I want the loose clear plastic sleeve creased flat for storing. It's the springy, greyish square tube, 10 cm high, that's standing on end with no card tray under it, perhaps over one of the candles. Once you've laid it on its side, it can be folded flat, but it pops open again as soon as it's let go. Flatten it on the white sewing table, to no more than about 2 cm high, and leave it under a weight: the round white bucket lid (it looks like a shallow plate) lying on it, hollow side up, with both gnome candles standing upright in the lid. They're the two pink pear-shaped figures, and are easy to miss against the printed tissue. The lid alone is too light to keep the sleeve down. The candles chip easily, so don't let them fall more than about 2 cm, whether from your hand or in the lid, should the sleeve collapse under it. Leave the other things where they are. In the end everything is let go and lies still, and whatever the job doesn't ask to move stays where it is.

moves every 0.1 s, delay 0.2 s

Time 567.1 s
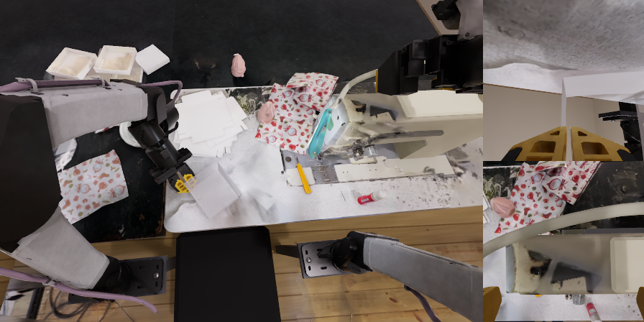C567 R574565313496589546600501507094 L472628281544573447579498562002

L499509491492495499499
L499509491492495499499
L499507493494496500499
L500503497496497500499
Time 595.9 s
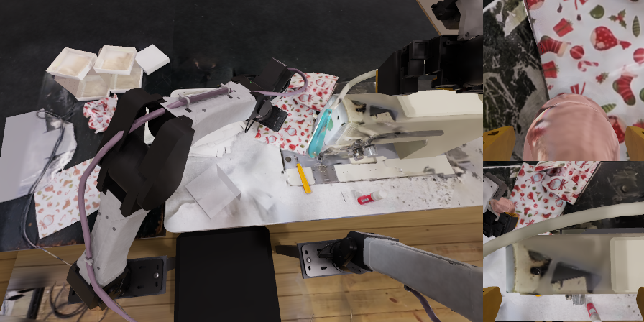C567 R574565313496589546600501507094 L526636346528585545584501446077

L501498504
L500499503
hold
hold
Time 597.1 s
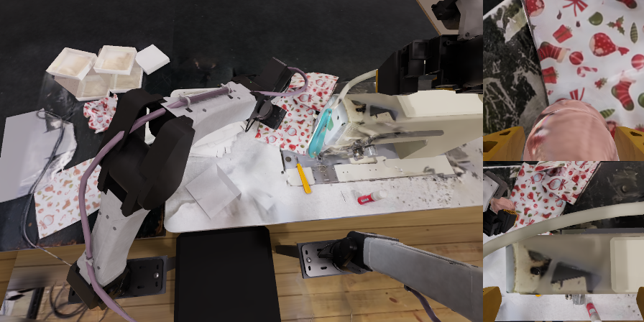C567 R574565313496589546600501507094 L526635347529584546584500446059

L499500500500500500492
L500500499500500500492
L500496499
L499492500
L498483500
L497474499
L489463499501497499490
L482452499503496498490
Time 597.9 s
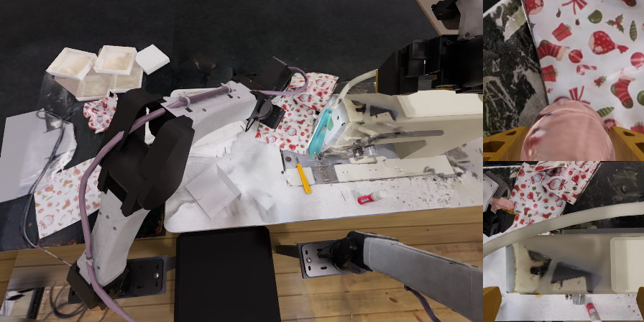C567 R574565313496589546600501507094 L526635346528585545584501446055

L472446498504493497490
L462442498505491496490
L458447498504490497490
L456455496503490497490
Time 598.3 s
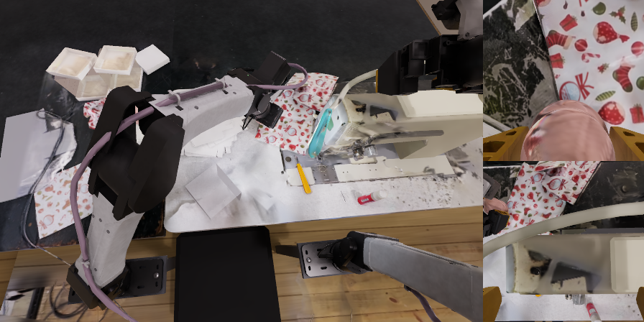C567 R574565313496589546600501507094 L522630344526586544585501447055

L454462493503489498490
L452465491502489499490
L465468495503491498490
L463467495504490498490
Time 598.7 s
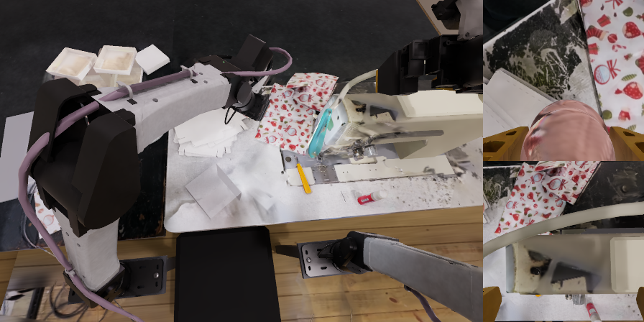C567 R574565313496589546600501507094 L510621343524586546589500454055

L459469492503489499490
L452468491503488499490
L462469495504490499490
L460471493504489499490
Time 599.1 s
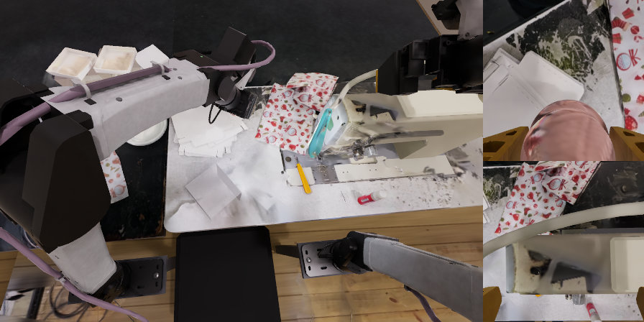C567 R574565313496589546600501507094 L500617342521586547592500460055

L458474490503489500490
L450475487502487500490
L461475492503489500490
L461476490504489500490
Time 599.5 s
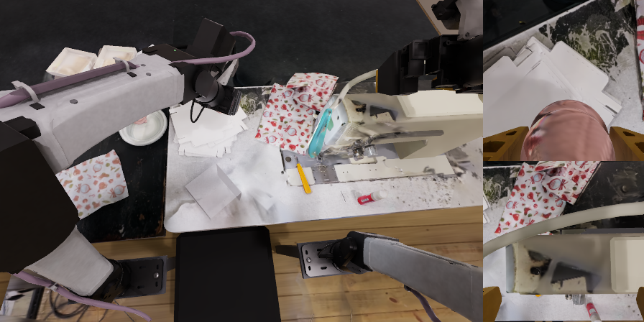C567 R574565313496589546600501507094 L489612340518585549594500467055

L458478488503488500490
L450479485503486500490
L460480490503488500490
L460481489503488500490
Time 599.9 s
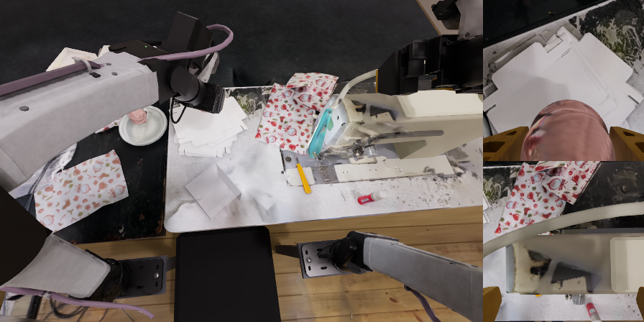C567 R574565313496589546600501507094 L479609338513585551597500475055

L458485487503488500490
L451487484502486500490
L449492485502484500490
L451497486503482500490
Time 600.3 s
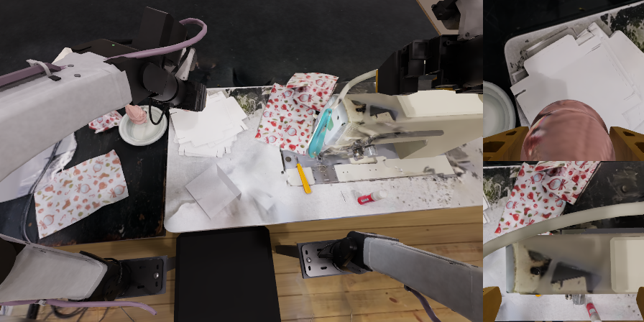C567 R574565313496589546600501507094 L467607337508585552599500485055

L457502488502484500490
L461509490503483501490
L463515492503481501490
L464518491503481501490
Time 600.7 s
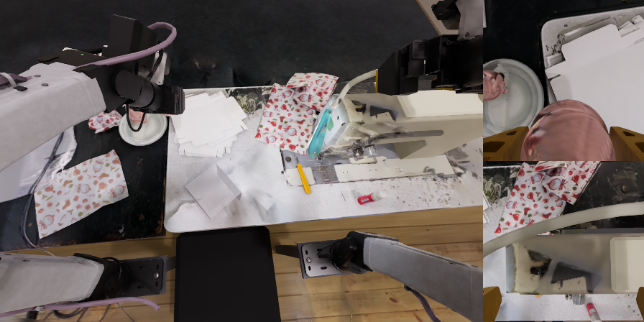C567 R574565313496589546600501507094 L454609334501585552600500499055

L463522492502480501490
L464525492502479501490
L466528492501480501490
L473525491499483501490
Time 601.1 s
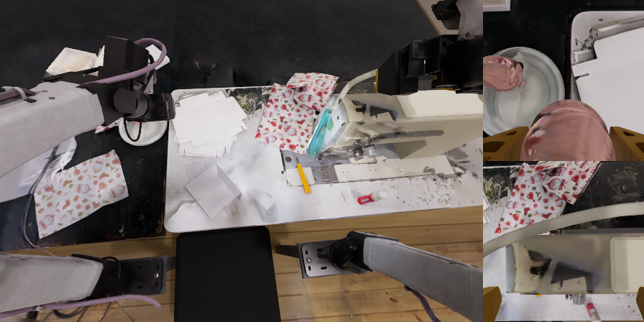C567 R574565313496589546600501507094 L446617334493584554599499514055

L475524491498485502490
L477520492500486502490
L478518492500487502490
L479518490499488502490
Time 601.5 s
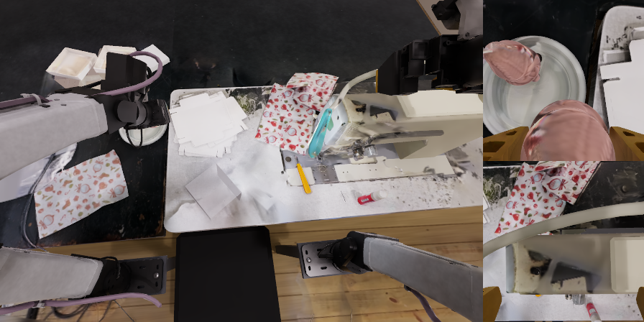C567 R574565313496589546600501507094 L440624334486584553596499526055

L481515491499490502490
L483511492499491502490
L484510492499491502490
L485510492499492502490
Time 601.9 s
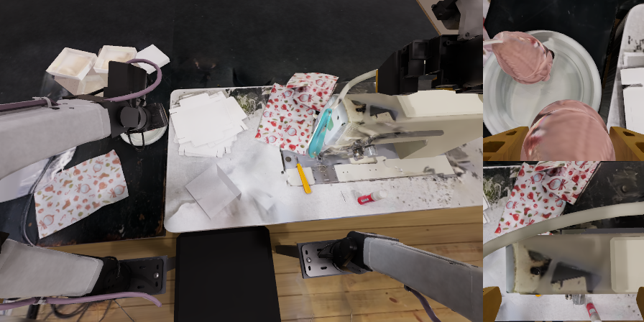C567 R574565313496589546600501507094 L437628334483583552594499533055

L484511492499492502490
L484511491499492502490
L485509491499492502490
L488506491499493502490
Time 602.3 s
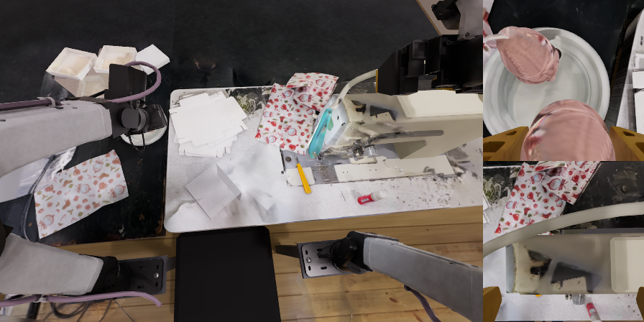C567 R574565313496589546600501507094 L435630334481584551593499536055

L489504492500494502490
L489504492500495502490
L489504492499495502490
L490504491499495502490
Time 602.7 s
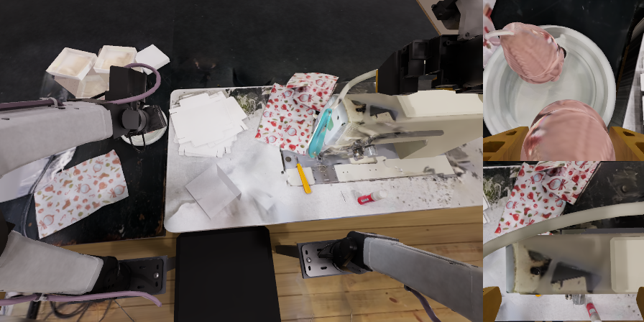C567 R574565313496589546600501507094 L434631334480584551592499538055

L492502493499496502490
L495500495500497501490
L497498498
L498497499
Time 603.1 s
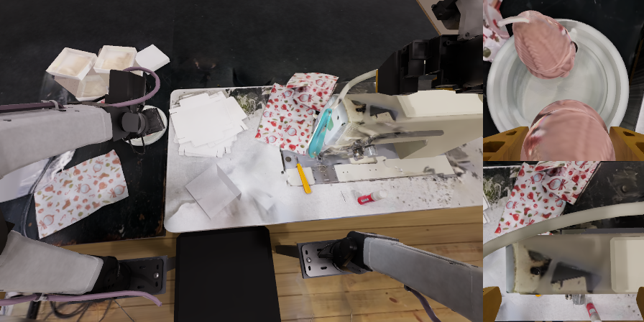C567 R574565313496589546600501507094 L432633332477584549591501541055

L500496501
L500496501
L501496501
L501496501
L501496501
L501496501
L501497501
L500498501
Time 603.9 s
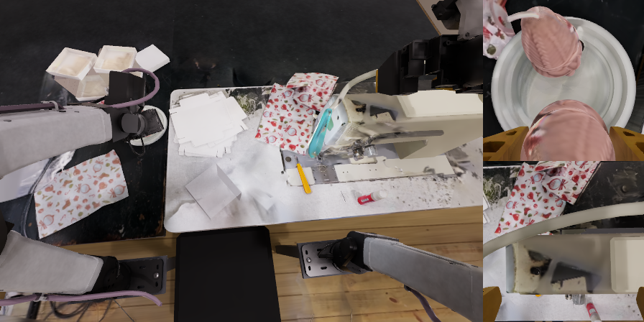C567 R574565313496589546600501507094 L432633332476584549590501543055

hold
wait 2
L498504503
L496508505
L496513506
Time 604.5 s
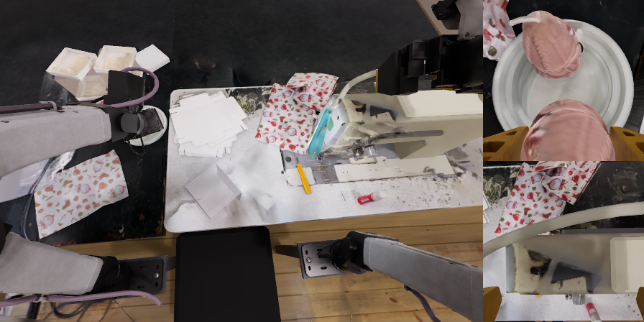C567 R574565313496589546600501507094 L432633332476583550590501543055

L497518503
L499523501496502500490
L499526499494502500490
L499527498494502500490
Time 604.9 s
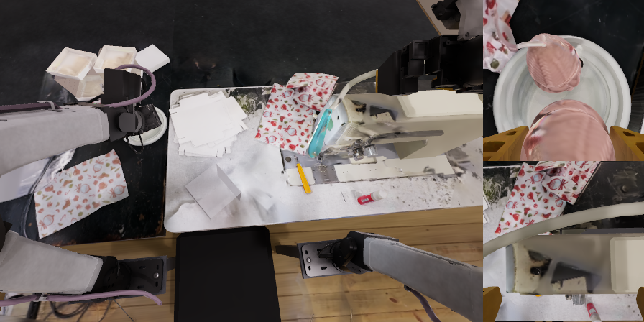C567 R574565313496589546600501507094 L430632335475581553590498544055

L500526498495502500490
L501525498495503500490
L502523496494503500490
L502521496494502500490
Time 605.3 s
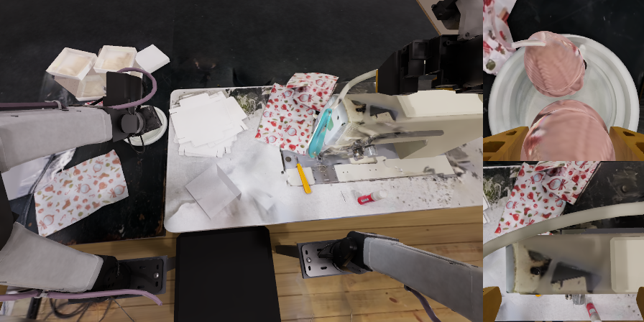C567 R574565313496589546600501507094 L429635336475581553590499544055

L502518496495502500490
L502518497495502500490
L502517497495502500490
L502517497495502500490
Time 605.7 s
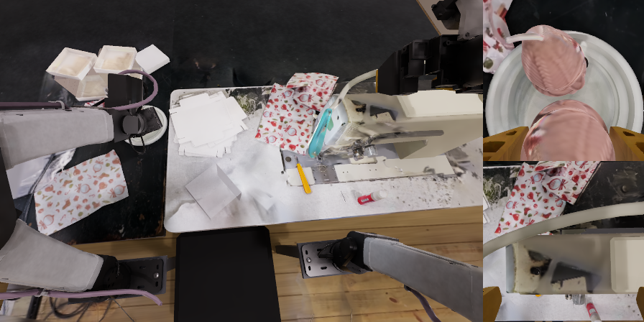C567 R574565313496589546600501507094 L429636335475581553590499544055

L502513497496502500490
L502507499
L502503500
hold
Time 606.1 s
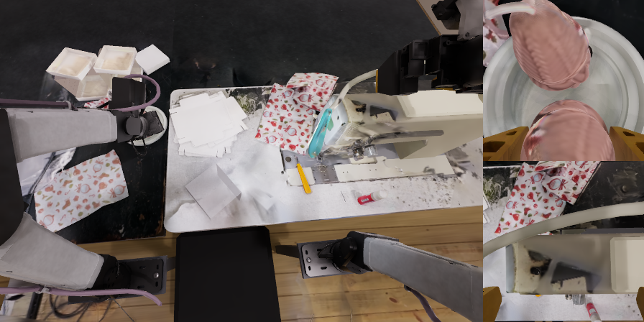C567 R574565313496589546600501507094 L429640334475583550590501543055

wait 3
L500501500
L500502500
L500502500500500500525
L500502499500500500525
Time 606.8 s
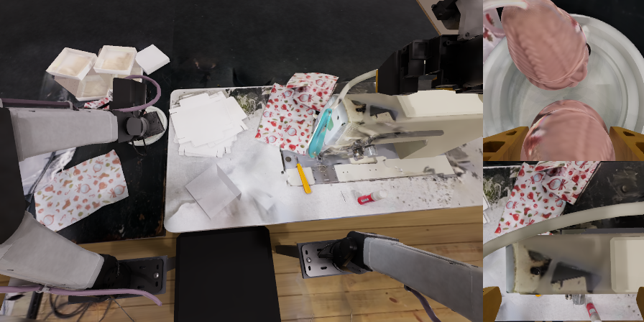C567 R574565313496589546600501507094 L429640335476583550590501543055

L500501499500500500516
L500502498
L500502497
L500502497
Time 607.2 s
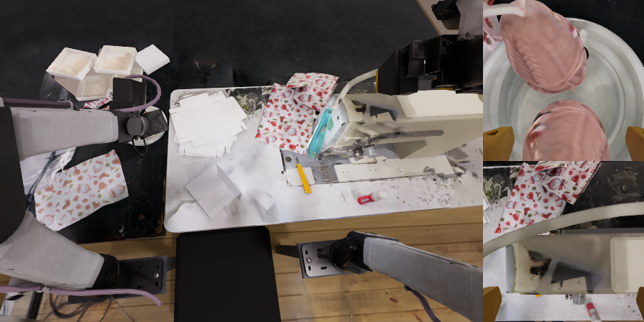C567 R574565313496589546600501507094 L430640335476583551590501543078

L501498496
L501492496
L502481493499500499500
L503468491
L502448494503498496500
